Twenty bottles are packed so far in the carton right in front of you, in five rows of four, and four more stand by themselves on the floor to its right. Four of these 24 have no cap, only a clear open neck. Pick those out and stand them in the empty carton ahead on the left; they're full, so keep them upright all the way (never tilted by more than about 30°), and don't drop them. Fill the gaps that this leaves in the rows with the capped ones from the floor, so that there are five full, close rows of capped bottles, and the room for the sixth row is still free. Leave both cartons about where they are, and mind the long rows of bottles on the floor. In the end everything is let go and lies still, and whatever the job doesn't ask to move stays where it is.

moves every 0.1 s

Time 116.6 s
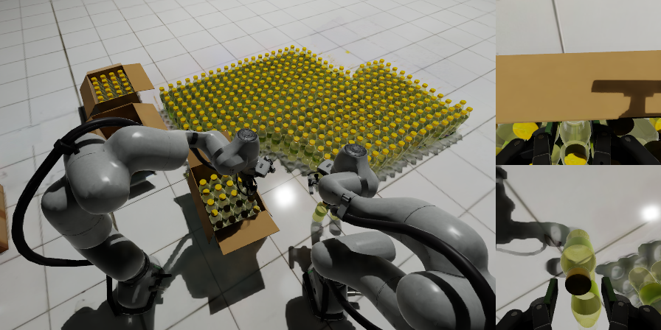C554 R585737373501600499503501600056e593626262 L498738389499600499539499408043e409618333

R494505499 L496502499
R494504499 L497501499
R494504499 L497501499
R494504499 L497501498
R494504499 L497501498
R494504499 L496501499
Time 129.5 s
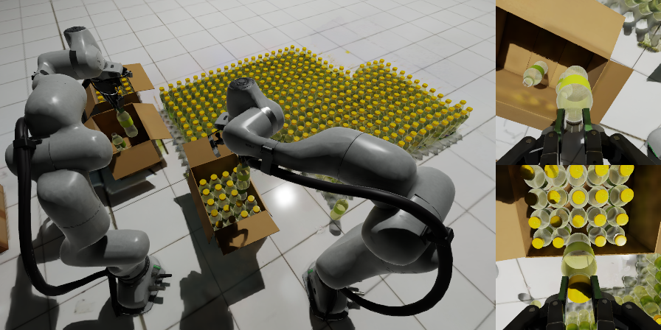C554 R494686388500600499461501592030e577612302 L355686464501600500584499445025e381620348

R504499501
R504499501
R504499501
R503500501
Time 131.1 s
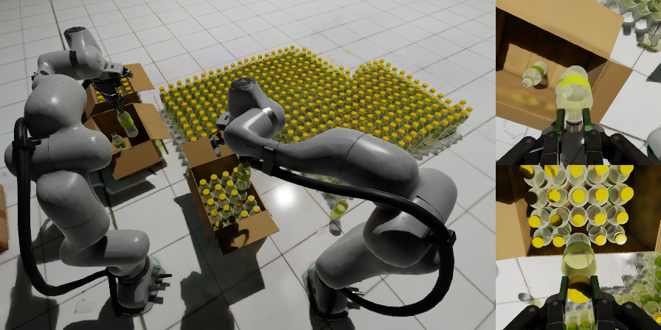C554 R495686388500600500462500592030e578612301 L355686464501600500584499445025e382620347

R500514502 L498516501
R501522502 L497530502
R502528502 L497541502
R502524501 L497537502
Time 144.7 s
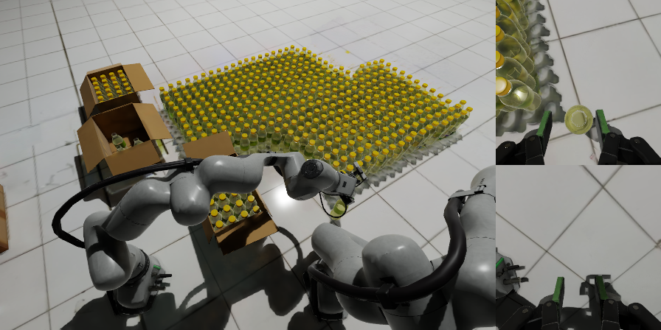C554 R677695317499600499596501472040e570623266 L605726376563576517526499404057e453657342

R504506503 L506503495
R504506503 L506502495
R504506503 L506502495
R504506503 L506502495
R504506503 L506502495
R503506503 L506502495
R501504502 L505502495
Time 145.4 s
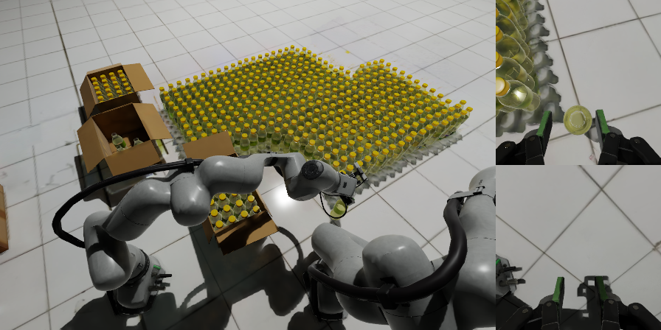C554 R678696318500600500597500474040e570623265 L605726376563576517526499404057e454657342

R500502502 L505501497
L503500499
hold
L501499502
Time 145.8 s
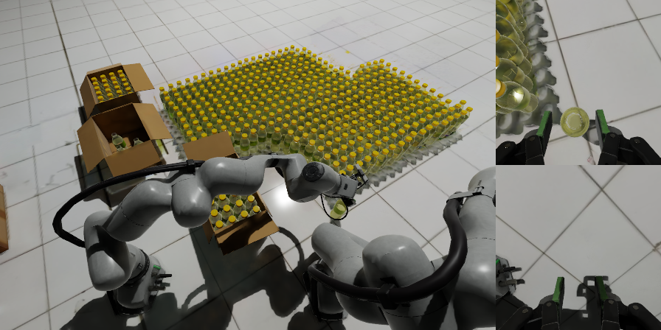C554 R678697318500600500597500474040e570623265 L606727375564575517526499404057e454658341

hold
hold
hold
hold
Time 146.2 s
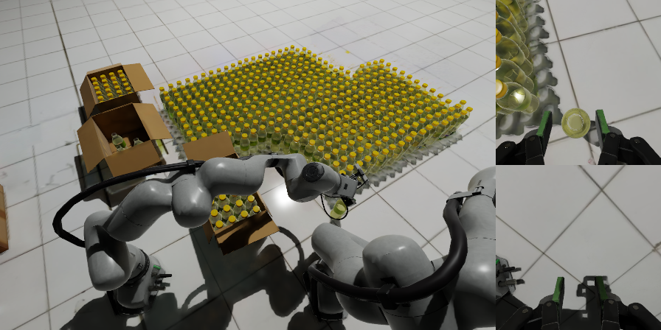C554 R678697318500600500597500475040e570623265 L607726375564575518527500404057e454658341

hold
hold
hold
hold
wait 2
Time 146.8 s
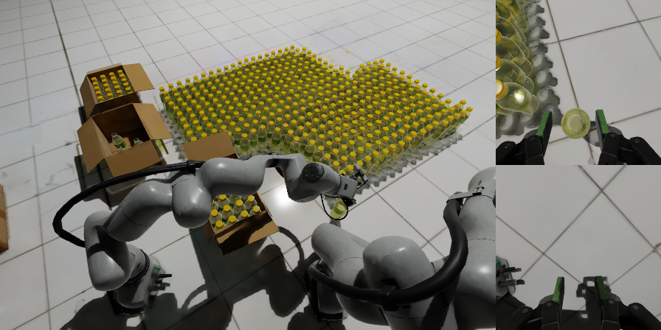C554 R678697318500600500597500475040e570623265 L607727375564575518527500404057e454659341

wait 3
L500506500
L501512500
L501519500
L501522500
L502519500
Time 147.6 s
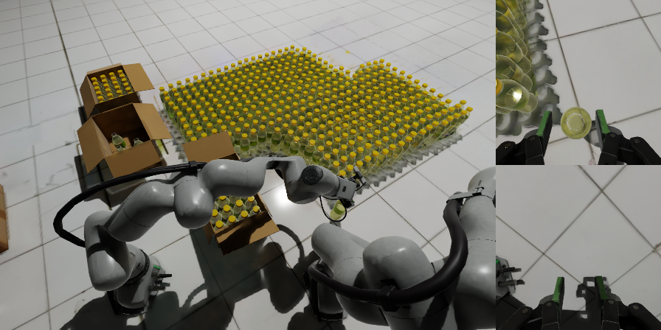C554 R678697318500600501597500475040e570623265 L606731375564575518527500404057e455660341

L502516500
L502512500
L502510500
L502508500
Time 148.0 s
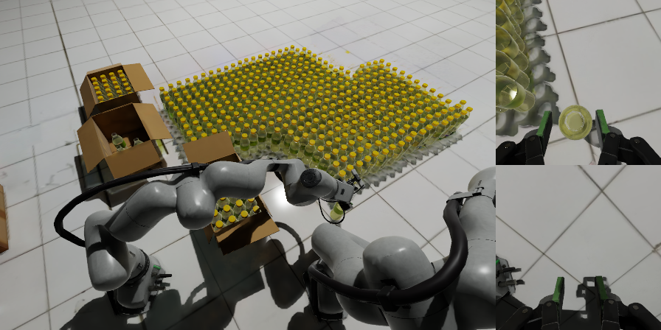C554 R678697318500600500597500475040e570623265 L606736375564575518527500404057e456662341

L502508500
L502508500
L502508501
L502506501
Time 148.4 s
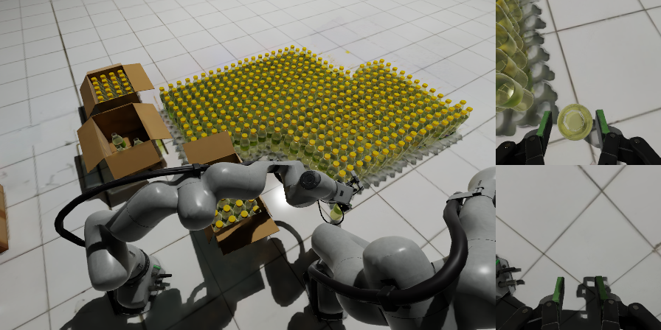C554 R678697318500600500597500475040e570623265 L606738375564575518527500404057e457663341

L502503501
L502501501
L502500500
L502499500
L502500500
L502500501
L502500501
L502500501
L502500501
hold
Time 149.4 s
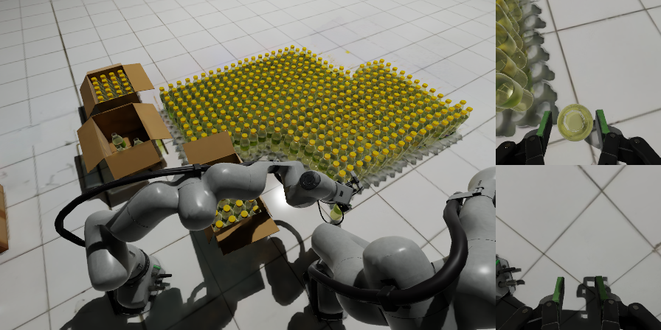C554 R678697318500600500597500475040e570623265 L607739375564575518527500404057e457664341

hold
hold
hold
hold
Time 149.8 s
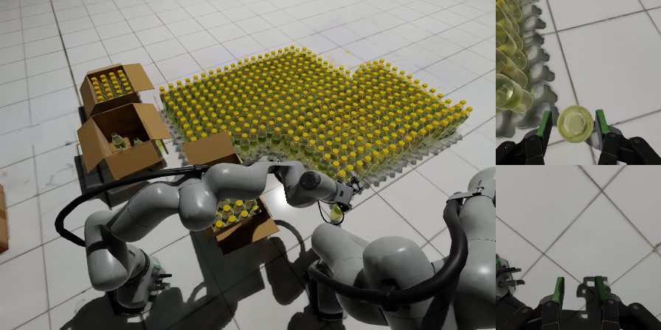C554 R678697318500600500597500475040e570623265 L607739375564575518527500404057e457664341

hold
hold
hold
L499500500500499500460
L499500500500499500460
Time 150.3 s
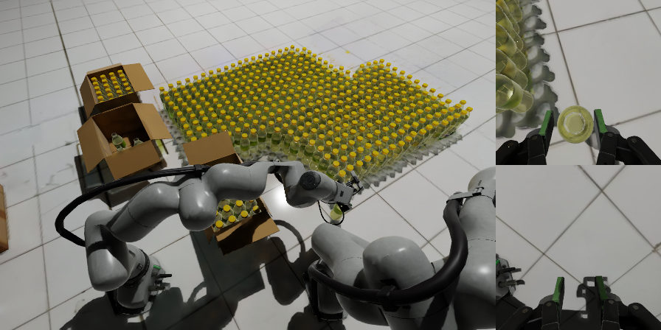C554 R678697318500600500597500475040e570623265 L607739375564575518527500404047e457664341

L499500499500500500460
L500499499500500500460
L499499500500500500469
L499499500500500500475
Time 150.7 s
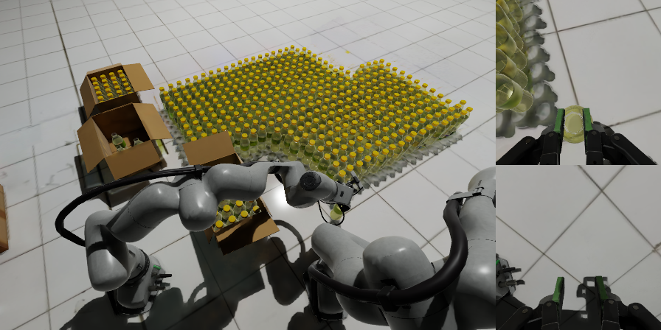C554 R678697318500600500597500475040e570623265 L607739375564575518528500404026e457664341

L499499500500500500475
L499499500500500500475
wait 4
L499493500
L499487500
L499475500
L499464500
L499446500
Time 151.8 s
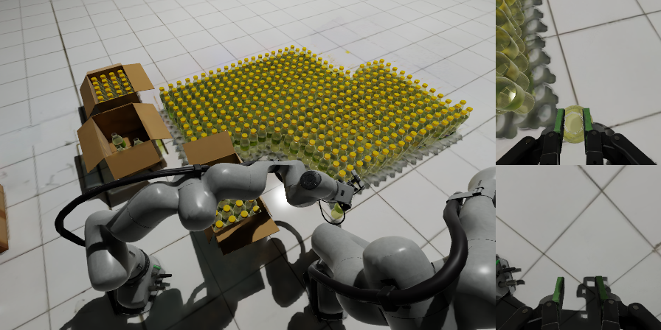C554 R678697318500600500597500475040e570623265 L608735376565574519528500404026e457663341

L498433499
L497423498
L496419496
L494422496
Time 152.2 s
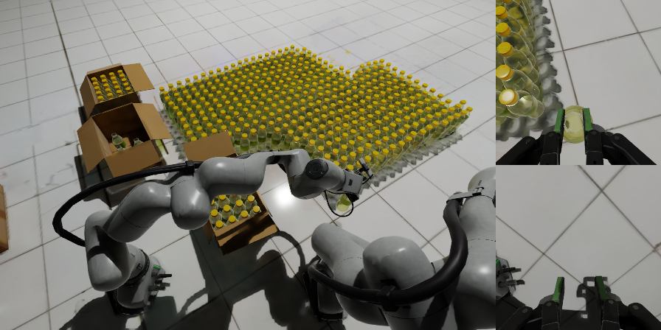C554 R678697318500600500597500475040e570623265 L608715376565573521530501405026e454656339

L494426497498502502490
L494437497499503502490
L495446497499504502490
L496460497498504502490
